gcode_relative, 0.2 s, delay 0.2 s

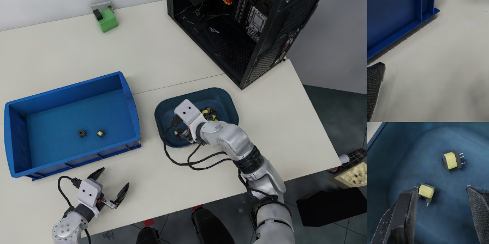R 372 -76 59, 53 38 -76, 54 -84 -4, 36. L 275 152 42, 65 -63 -42, -69 -73 3, 82. Camera 118 -9 761, 35 -9 -93, -25 -97 0

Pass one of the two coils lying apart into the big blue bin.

T1 G91 G1 X-0.8 Y0.1 Z0.5 A0.1 B-0.3 C0.2 S34.6
